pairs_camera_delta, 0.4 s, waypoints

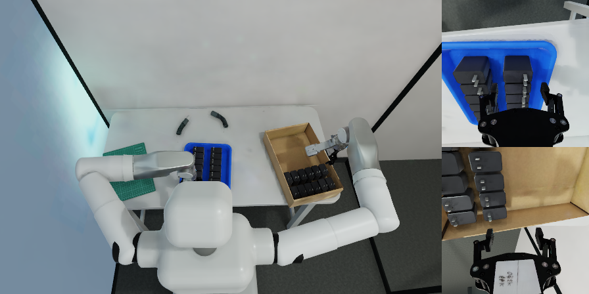R 477 35 1217, -2 34 94, -23 -92 32, 68. L -126 173 1205, 0 43 90, -100 -5 3, 69. Camera 1218, 0 -53 -85

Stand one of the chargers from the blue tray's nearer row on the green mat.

R: position x=+0 y=+0 z=+0 rotation rx=-0.1 ry=+0.0 rz=+0.0 grip=+1 | L: position x=+1 y=+13 z=+37 rotation rx=+0.0 ry=+0.1 rz=+0.0 grip=+1
